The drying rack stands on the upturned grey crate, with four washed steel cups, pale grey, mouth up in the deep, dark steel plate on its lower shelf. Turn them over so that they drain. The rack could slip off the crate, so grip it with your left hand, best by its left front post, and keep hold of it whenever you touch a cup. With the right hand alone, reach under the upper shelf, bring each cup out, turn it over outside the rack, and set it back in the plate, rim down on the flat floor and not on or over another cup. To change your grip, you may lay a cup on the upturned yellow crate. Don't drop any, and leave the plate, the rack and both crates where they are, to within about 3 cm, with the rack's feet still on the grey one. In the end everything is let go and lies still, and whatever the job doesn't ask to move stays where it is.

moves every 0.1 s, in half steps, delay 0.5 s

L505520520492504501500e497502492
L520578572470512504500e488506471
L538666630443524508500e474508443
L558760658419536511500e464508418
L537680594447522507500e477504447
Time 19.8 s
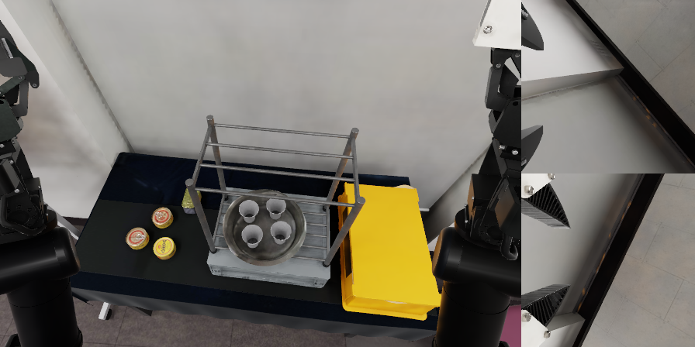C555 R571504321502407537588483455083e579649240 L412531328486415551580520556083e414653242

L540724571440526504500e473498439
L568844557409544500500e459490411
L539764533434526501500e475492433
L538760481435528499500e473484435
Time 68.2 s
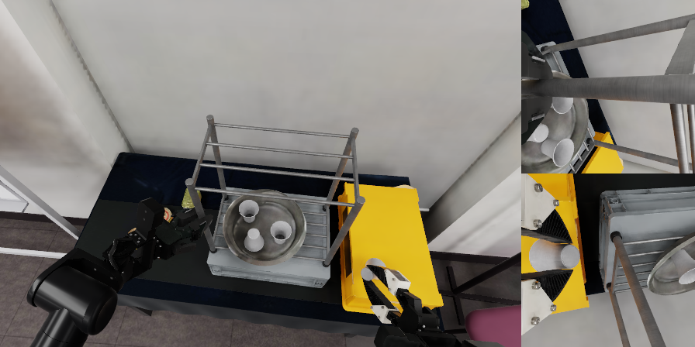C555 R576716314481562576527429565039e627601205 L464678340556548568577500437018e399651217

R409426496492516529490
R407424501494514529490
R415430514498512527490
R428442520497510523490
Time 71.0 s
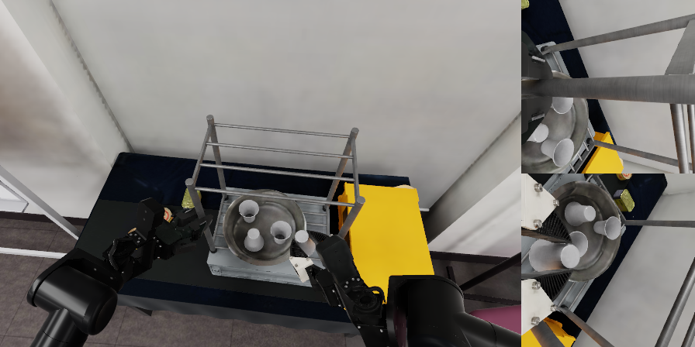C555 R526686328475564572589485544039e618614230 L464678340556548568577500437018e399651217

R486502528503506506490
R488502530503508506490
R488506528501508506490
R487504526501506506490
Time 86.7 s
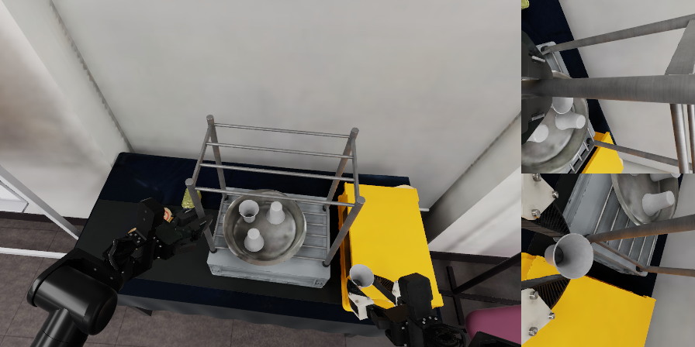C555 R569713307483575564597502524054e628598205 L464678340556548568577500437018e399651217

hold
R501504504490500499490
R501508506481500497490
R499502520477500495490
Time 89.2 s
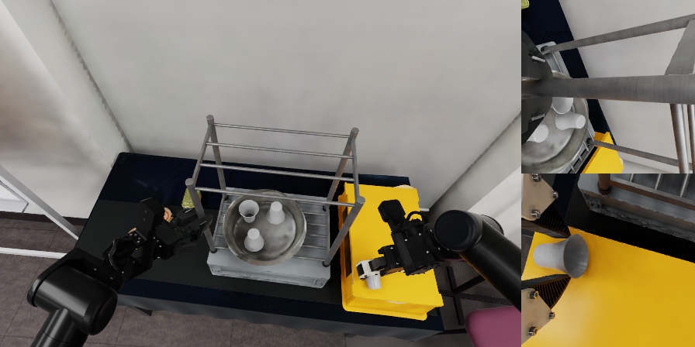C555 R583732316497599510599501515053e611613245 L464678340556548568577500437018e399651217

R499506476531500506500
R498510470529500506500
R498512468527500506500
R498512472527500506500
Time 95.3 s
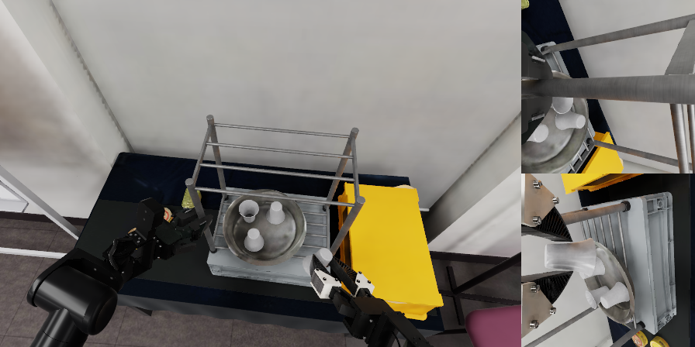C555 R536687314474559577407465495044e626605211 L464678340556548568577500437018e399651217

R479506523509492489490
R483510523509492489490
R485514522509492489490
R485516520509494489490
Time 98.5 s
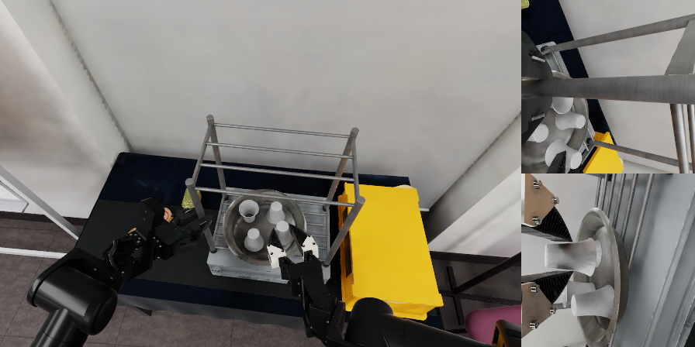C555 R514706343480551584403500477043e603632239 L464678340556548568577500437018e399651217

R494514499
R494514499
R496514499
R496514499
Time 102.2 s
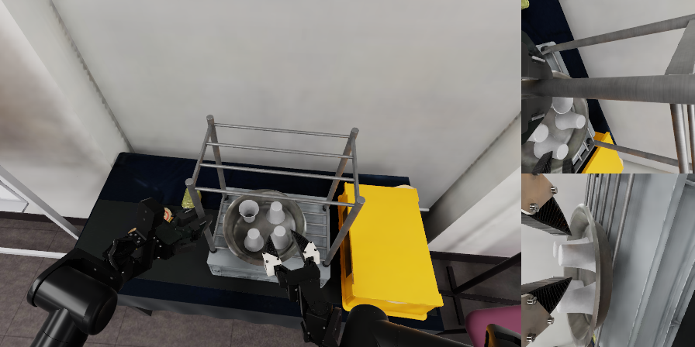C555 R514712339480553583403500476063e601633240 L464678340556548568577500437018e399651217

R443440528489496495500
R463454527494498497500
R484478514
R497488510
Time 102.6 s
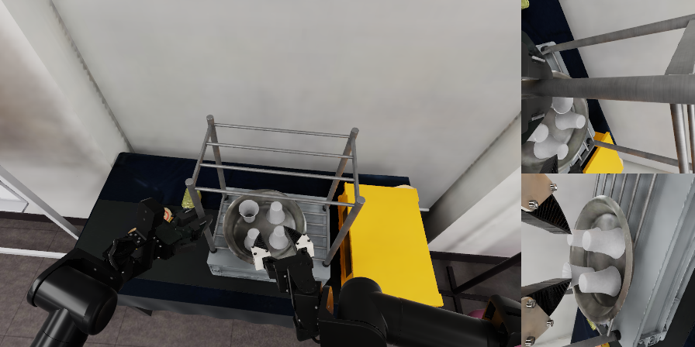C555 R505698337481564574403500475066e600626248 L464678340556548568577500437018e399651217

R502498502
hold
hold
R500510502
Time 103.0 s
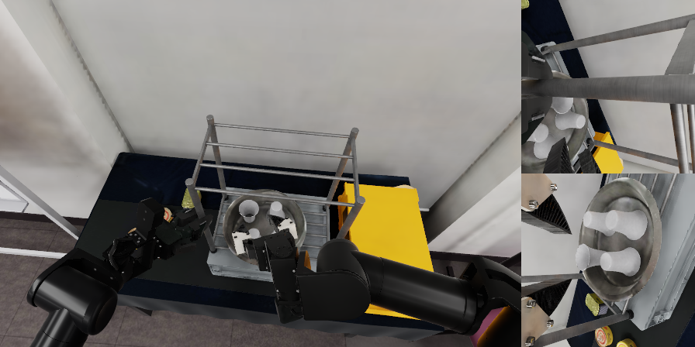C555 R495689341481571568404500473066e592621259 L464678340556548568577500437018e399651217

R499518506
R497526508
R497528508
R497528508
R497528508
R495528509
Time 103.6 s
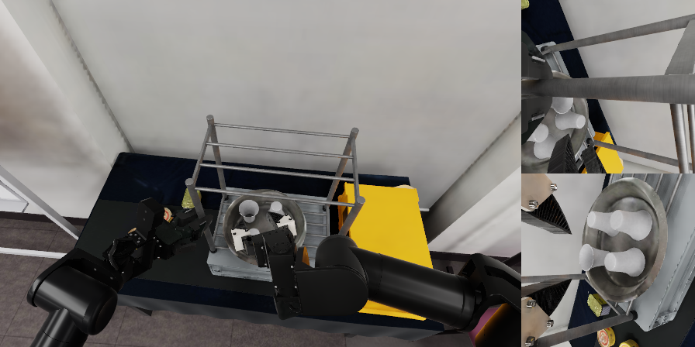C555 R495689342481571568404501473066e591621260 L464678340556548568577500437018e399651217

R495528511
R495526511
R495526511
R495526511
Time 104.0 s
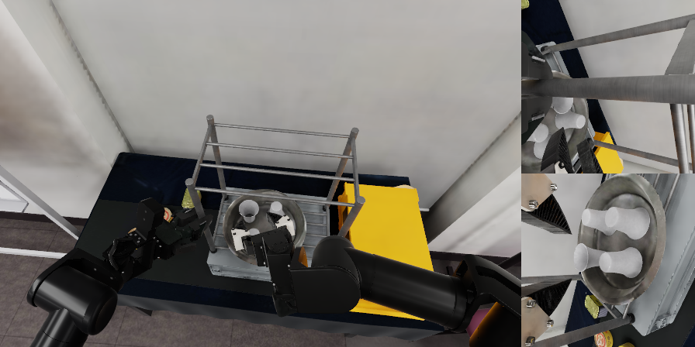C555 R495694344481571568404501473066e589622260 L464678340556548568577500437018e399651217

R495526511
R496526513
R496526515
R496526515
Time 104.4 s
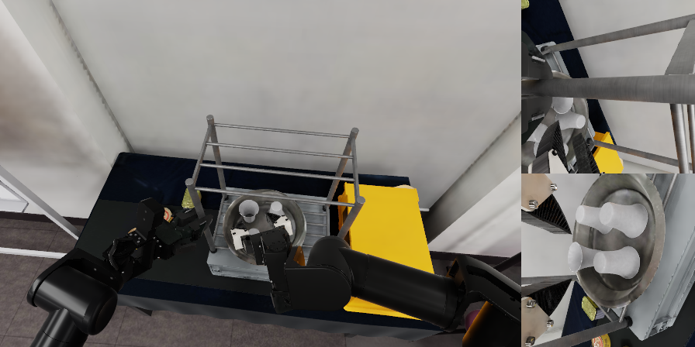C555 R494699347481571568404501473066e587624261 L464678340556548568577500437018e399651217

R496524515
R494524513
R494524515
R496524515
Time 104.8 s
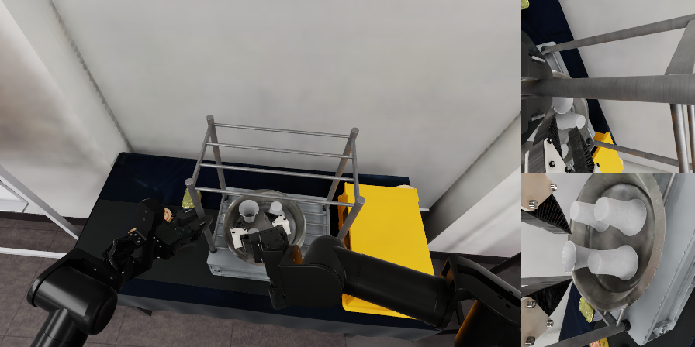C555 R493704349481571568404500473066e585625261 L464678340556548568577500437018e399651217

R496524515
R494524515
R494522515
R494522517
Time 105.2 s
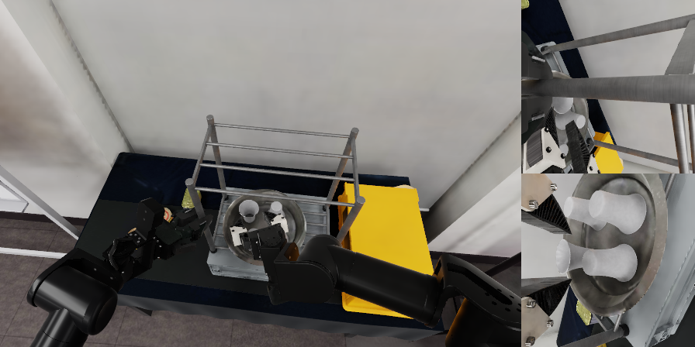C555 R492708353481571568404500473066e582626262 L464678340556548568577500437018e399651217

R494522517
R494522517
R494522517
R496520517
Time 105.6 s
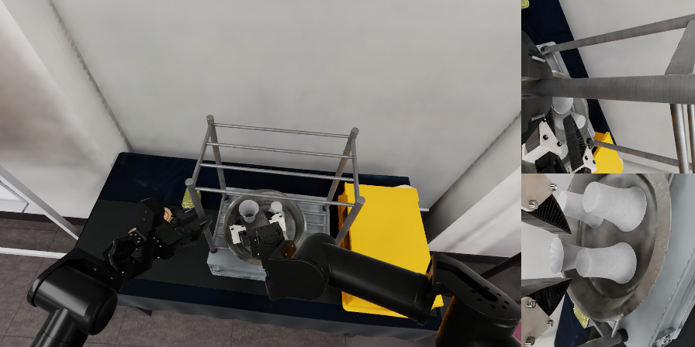C555 R491713356481571568404500473066e578627263 L464678340556548568577500437018e399651217

R496520515
R497514510
R497508505
R498504502500498500460
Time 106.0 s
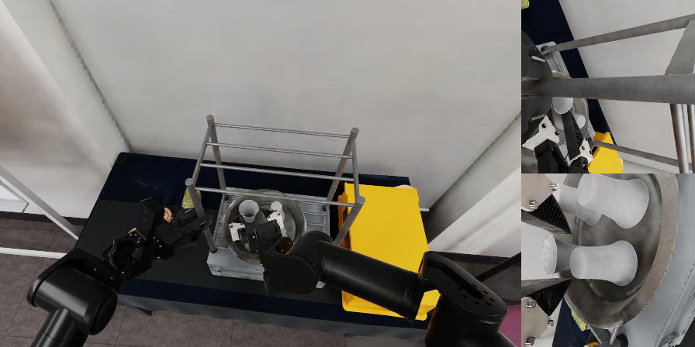C555 R490717360481571568404500473066e575628264 L464678340556548568577500437018e399651217

R498502500500498500460
R502502500502500500460
R502502500500500500460
R498488498500500500460
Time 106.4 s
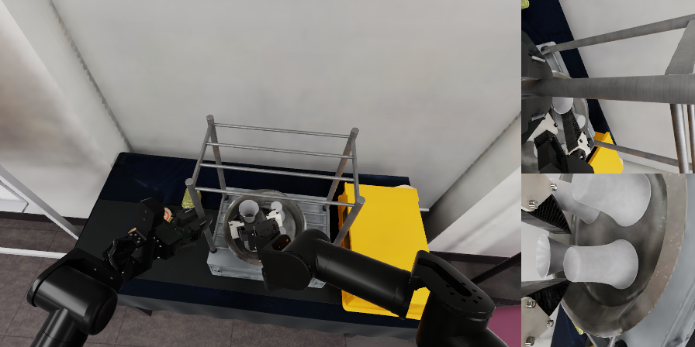C555 R489720362481571568404501473066e572628265 L464678340556548568577500437018e399651217

R496476501502500500460
R495450495508498503490
R498432482511496505490
R501420462515494504490
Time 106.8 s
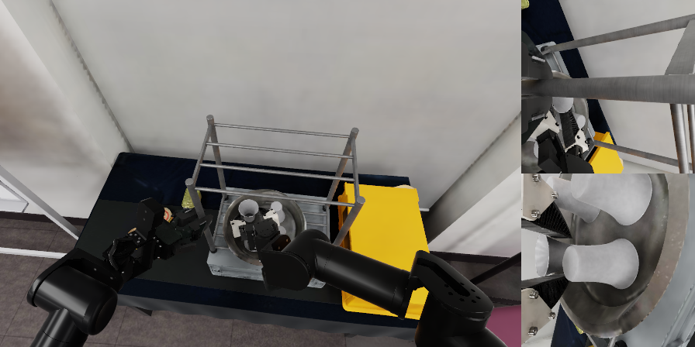C555 R489720362481571568404501472053e572628265 L464678340556548568577500437018e399651217

R503412445517492506490
R504418429515490508490
R508422424515490506490
R509426420515492506490
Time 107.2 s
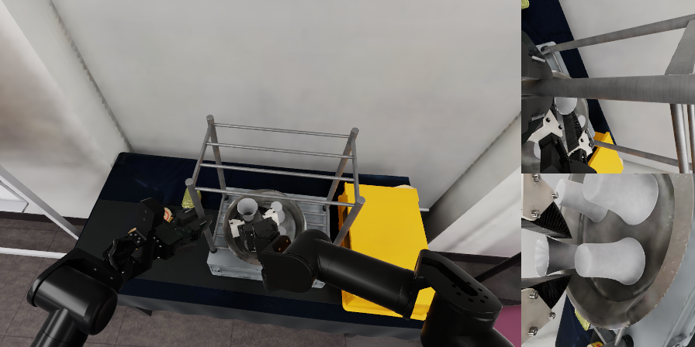C555 R488714361480569570404501471053e575627264 L464678340556548568577500437018e399651217

R509428416515490508490
R510432412515490508490
R514436411515492508490
R511436408513492508490
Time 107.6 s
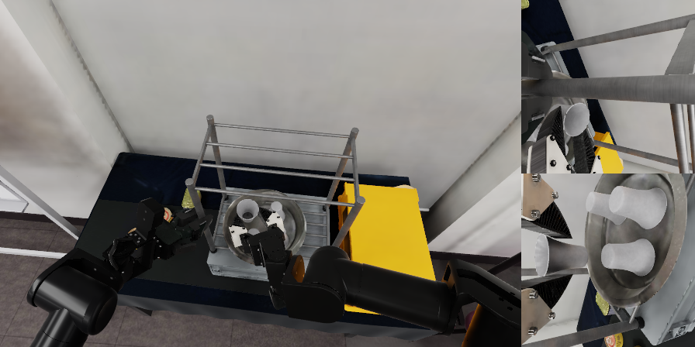C555 R489697350474560576406501466053e589624259 L464678340556548568577500437018e399651217

R513440407511492509490
R512438410513490508490
R514440409513490508490
R513442407511492509490
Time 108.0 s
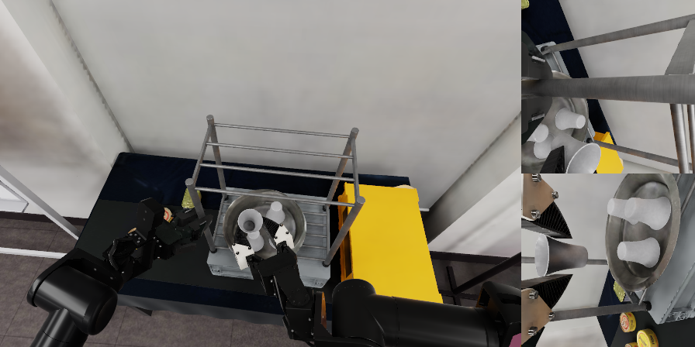C555 R491682334466549580408501461053e601622250 L464678340556548568577500437018e399651217

R515444407509492509490
R512458426507494507490
R510472444505496505490
R504488469
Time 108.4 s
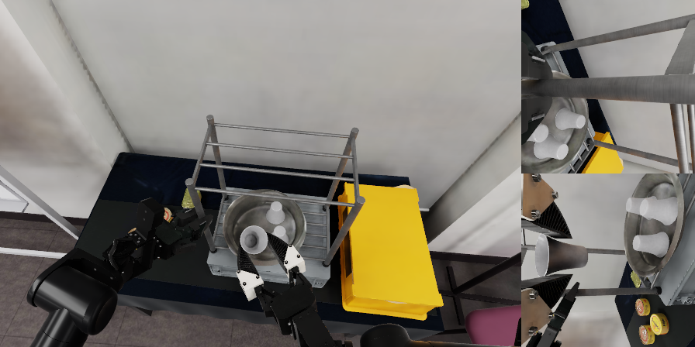C555 R493668317458537583411501455053e612619239 L464678340556548568577500437018e399651217

R502498488
hold
R498496498
R498496498
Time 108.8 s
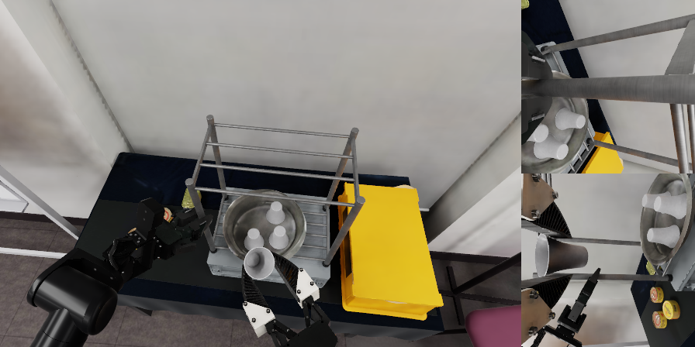C555 R496657302452528583413501450053e619615227 L464678340556548568577500437018e399651217

hold
hold
hold
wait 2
R513522506495500495490e503494495
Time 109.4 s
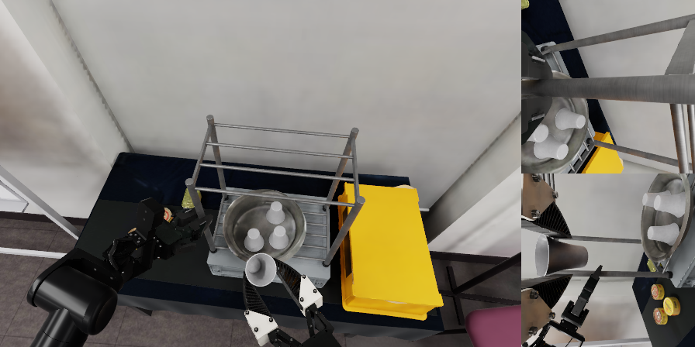C555 R496657299452528583414500450053e620615224 L464678340556548568577500437018e399651217

R552584525486504484490e510482486
R618652548476510471490e519468473
R688698561465518462490e525454460
R750704558455528464490e525448450
R669612539475522479490e514466468
R685588527475526483490e513466466
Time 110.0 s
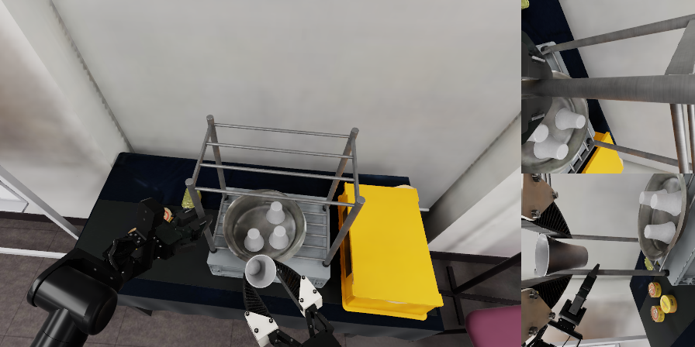C555 R498661299452532582414500449053e621613223 L464678340556548568577500437018e399651217

R723604504460532491490e514456454
R769590505464542491490e513450446
R712544501476538499490e508460456
R631518498486526500490e504476473
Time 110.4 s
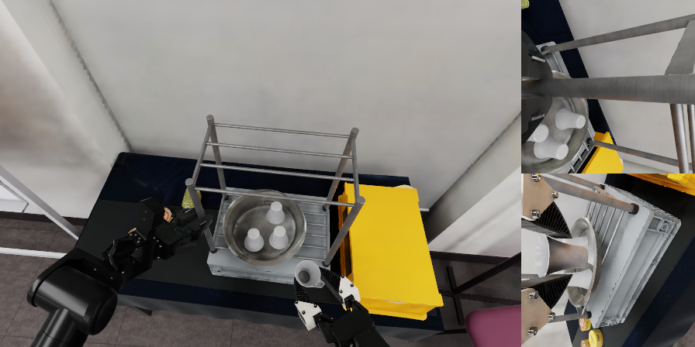C555 R532697307470561573409506458053e625605215 L464678340556548568577500437018e399651217

R559500506498512498490e500490488
R515496504
hold
hold
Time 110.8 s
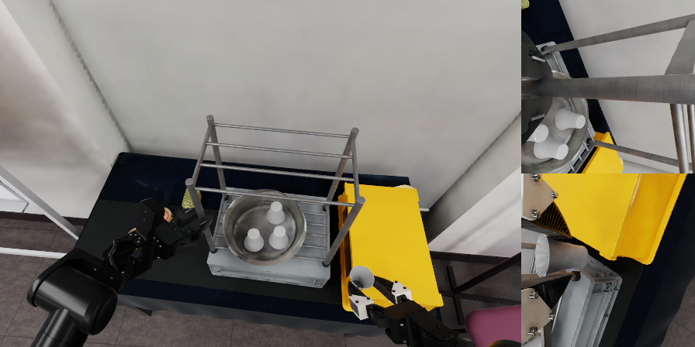C555 R572716306487579560402501478053e627598208 L464678340556548568577500437018e399651217

hold
hold
hold
R500504502490500499490
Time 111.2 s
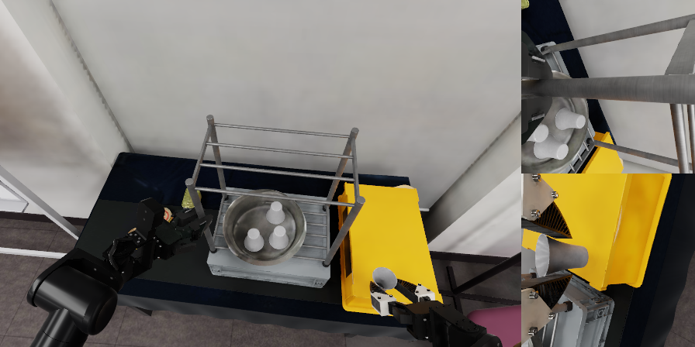C555 R584717306492581558401501486053e628596205 L464678340556548568577500437018e399651217

R501508504479500497490
R499504520475498495490
R498502527473498494490
R500504528471500494490
R498506529471500494490
R500510528469498494490
R498512527469498494490
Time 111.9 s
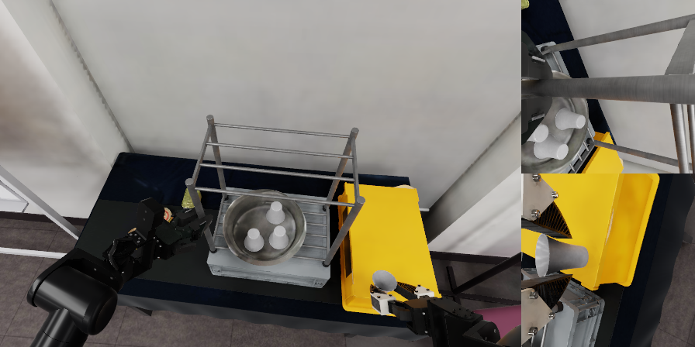C555 R584719304493587548401500486053e627597210 L464678340556548568577500437018e399651217

R500514526473500494490
R499518520475500495490
R500520514481500497490
R497520510490500497490
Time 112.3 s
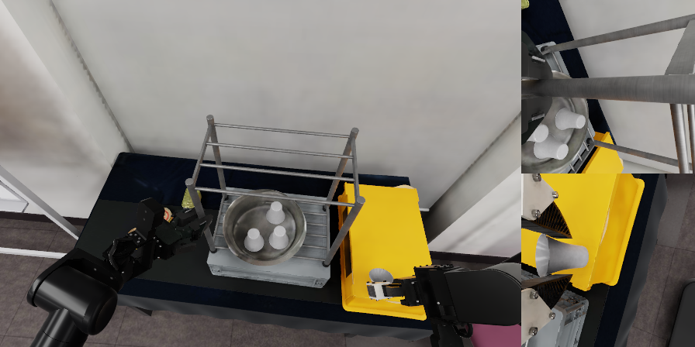C555 R584722305496596526401500486053e623601227 L464678340556548568577500437018e399651217

R498520512
R498520516
R498520516
R498520512
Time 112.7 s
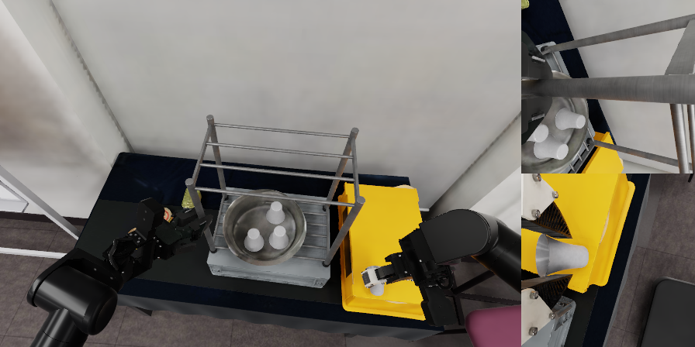C555 R584726308500600507401501485053e614604245 L464678340556548568577500437018e399651217

R497522510
R497524510
R499516504510500501515
R500508498523500503515
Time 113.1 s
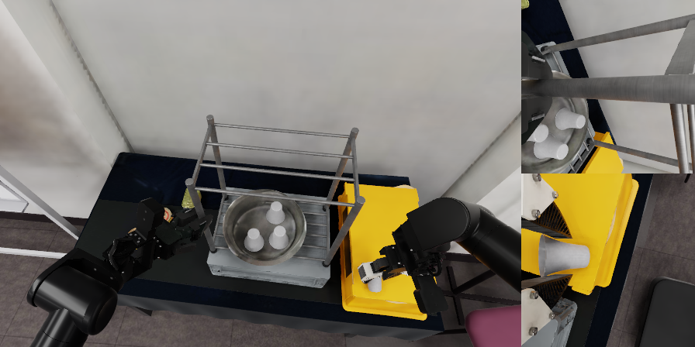C555 R583729312500600504401501485053e609606251 L464678340556548568577500437018e399651217

R504502485531500506513
R502500482535500507507
R499502478537500507500
R495504476537500507500
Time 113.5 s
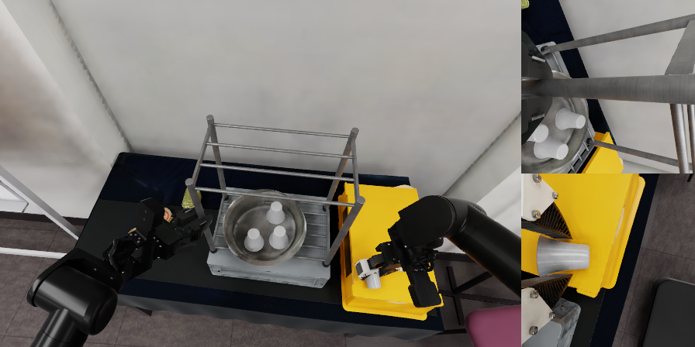C555 R583732315500600506401501485052e607607252 L464678340556548568577500437018e399651217

R494506471535500507500
R496510468533500508500
R498512468533500508500
R498514468533500508500
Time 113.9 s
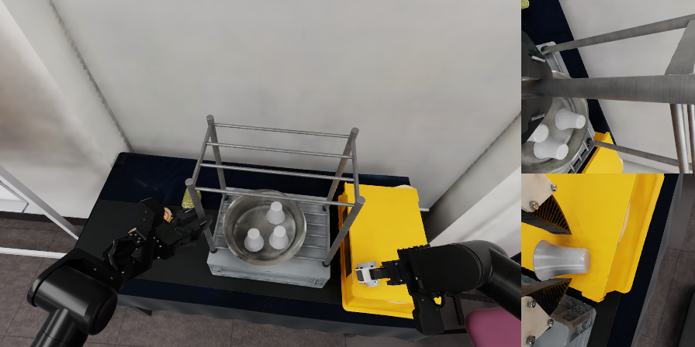C555 R584732317497595531401502486065e618607235 L464678340556548568577500437018e399651217

R500518468527500506500
R502522469521502505500
R505518479510502503460
R502518482500500500460
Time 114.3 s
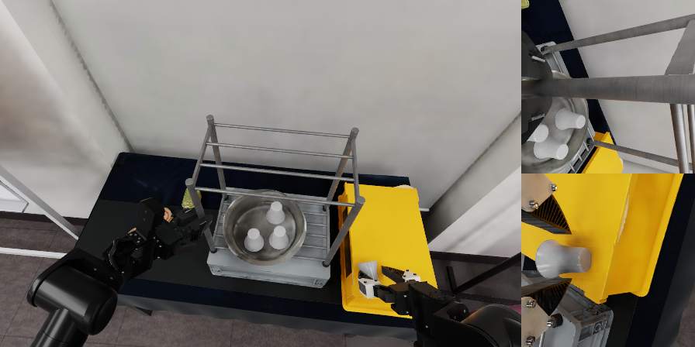C555 R583730318493581558401502485066e624606218 L464678340556548568577500437018e399651217

R499508496498500498460
R498504500498500500460
R498504498498500500461
R500504498500500500461
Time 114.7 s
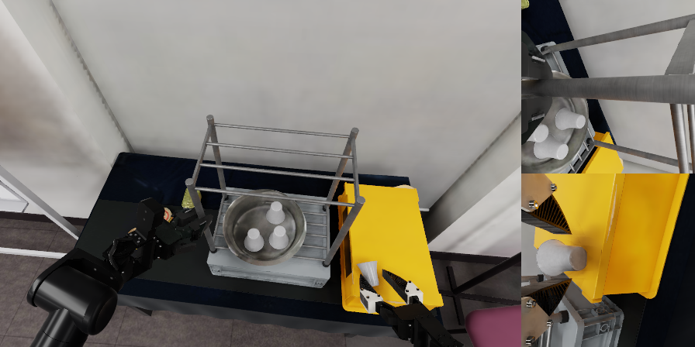C555 R583730315490567574401500486062e625609212 L464678340556548568577500437018e399651217

R500494498500500500461
R499486496
R496468499501502504490
R493452505503502508490
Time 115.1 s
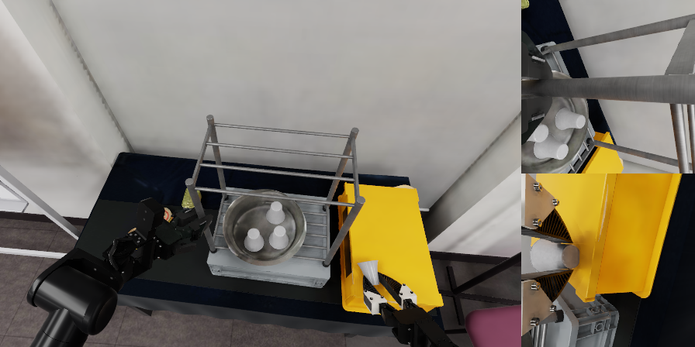C555 R583731314490567573401500486040e625609212 L464678340556548568577500437018e399651217

R485438508506502513490
R479434507508504517490
R481448507506504515490
R482464504504502514490
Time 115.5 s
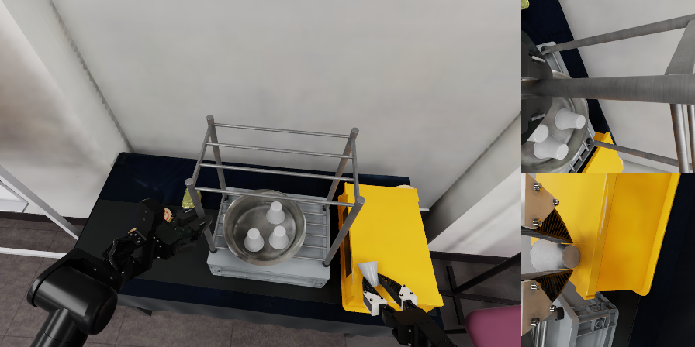C555 R582730313489567573401500486040e625608211 L464678340556548568577500437018e399651217

R493480505503502508490
R501490504
R502496500
R502496502
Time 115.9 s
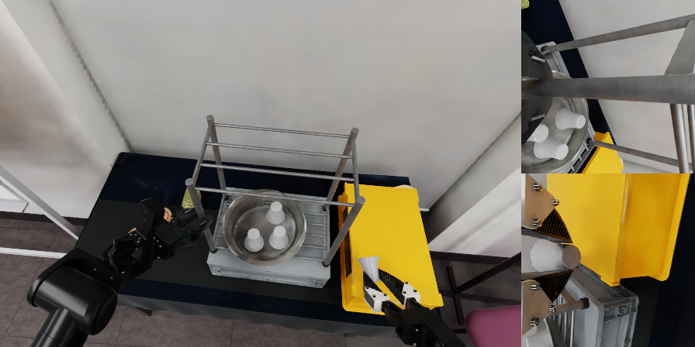C555 R579720314485564575401491487040e627604207 L464678340556548568577500437018e399651217

R500496502
R500496502
hold
hold
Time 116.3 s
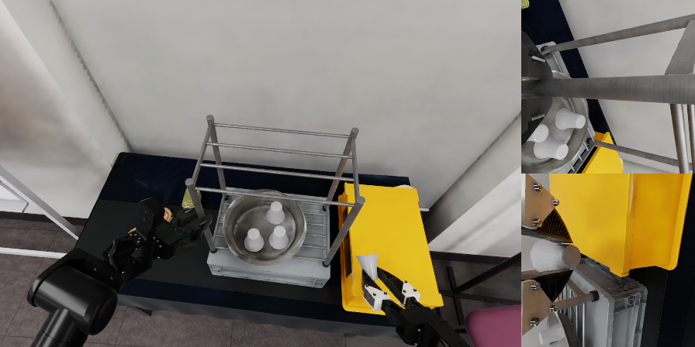C555 R577716314482562576402486488040e627602206 L464678340556548568577500437018e399651217

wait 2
R500500502495516521490
R500500500490534542490
R496500499486550562490
R492502497483562579490
R490502497481566585490
R488498500481564585490
R488494502483562581490
R492492503490538548490
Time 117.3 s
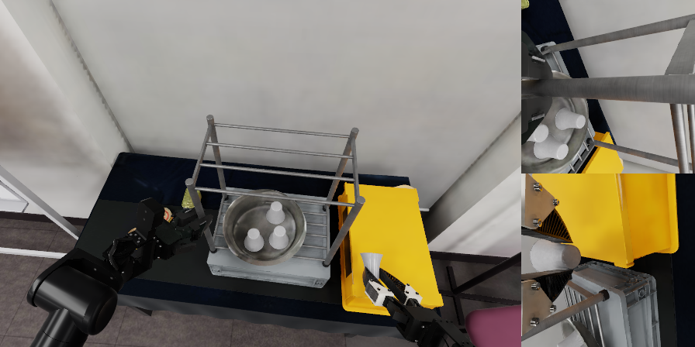C555 R578716315483562576407465508040e627602206 L464678340556548568577500437018e399651217

R492492503491540550490
R496498501485554569490
R497494505486554571490
R486480502492532544490
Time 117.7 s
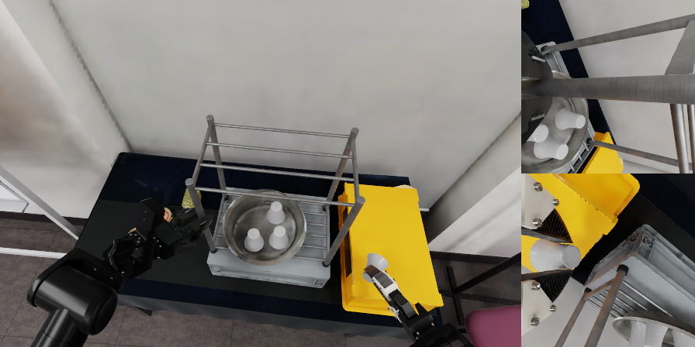C555 R578717314482563576458425552040e627603206 L464678340556548568577500437018e399651217

R471470492495512521490
R437452482493510523490
R420438479490514528490
R409428482490514530490
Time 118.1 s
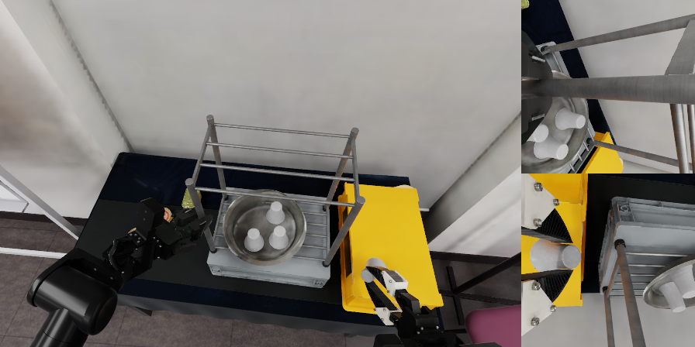C555 R576717313481563576515426565040e627602205 L464678340556548568577500437018e399651217

R408424489492514531490
R409424496494514529490
R411424500494514527490
R419432511495510523490
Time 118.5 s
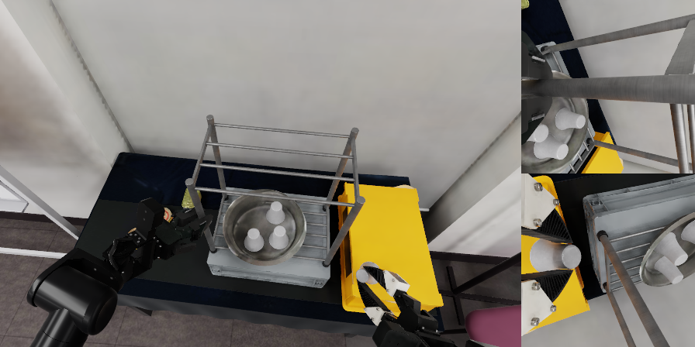C555 R567709310478565573543439567040e627598204 L464678340556548568577500437018e399651217

R428440518498508518490
R450458521502506512490
R462472517501504508490
R472482516499504508490
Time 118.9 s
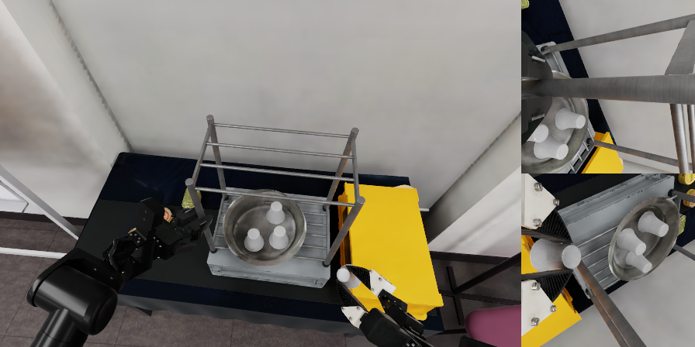C555 R552698307474565571560453565040e628597204 L464678340556548568577500437018e399651217

R470482518501504508490
R474484520501506508490
R474488520499504508490
R477490521501504506490
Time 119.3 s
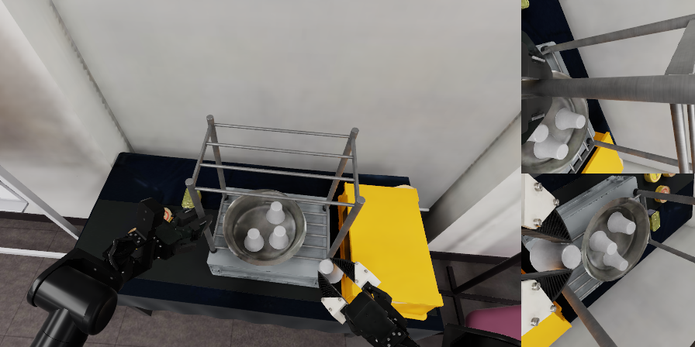C555 R540689309471564571569463562040e627599209 L464678340556548568577500437018e399651217

R479490523501506506490
R475492522499506508490
R477492523501506506490
R477492525501506506490
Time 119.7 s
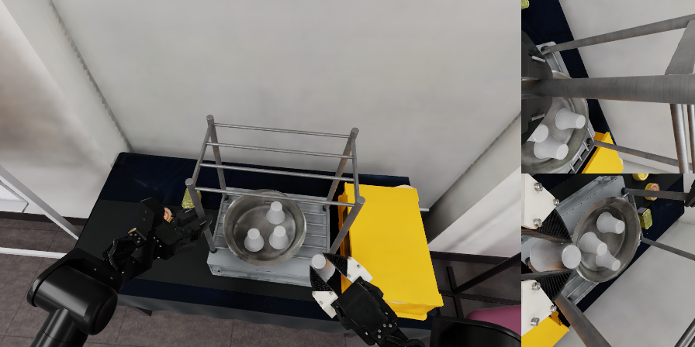C555 R535686311470564571573468560040e626602213 L464678340556548568577500437018e399651217

R475494524499506508490
R479494525501506508490
R479496525501506506490
R479500525499506506490
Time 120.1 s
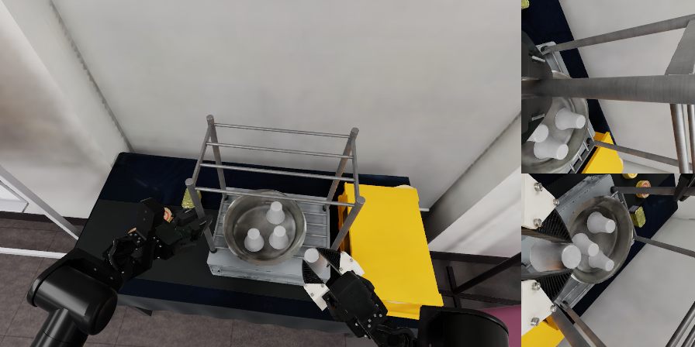C555 R531685315470563572577472557040e625605218 L464678340556548568577500437018e399651217

R478498527499506508490
R480498529501506508490
R481498525501506506490
R481502523499506506490
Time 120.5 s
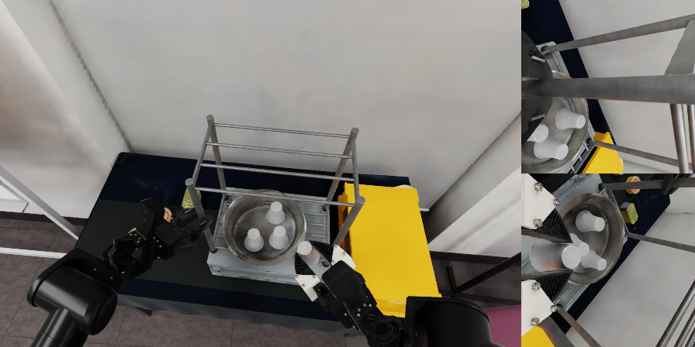C555 R526684319471562573581476553040e622609223 L464678340556548568577500437018e399651217

R479502525501506506490
R480502527501506506490
R479504523499504506490
R481502525499506506490
